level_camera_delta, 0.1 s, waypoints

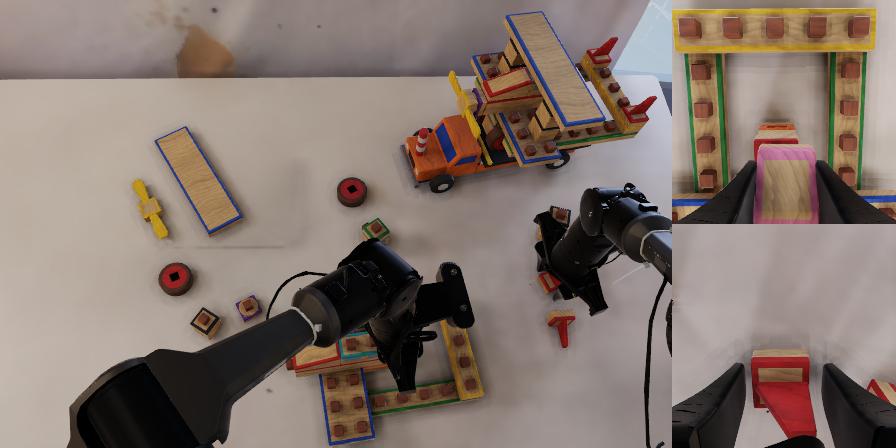R 339 828 352, 0 100 0, 34 0 -94, 44. L 84 740 229, 18 98 2, 13 -1 -99, 31. Camera 845, 0 88 48, 100 0 0

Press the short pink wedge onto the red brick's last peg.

R500500499500501501501 L496506504500498501469
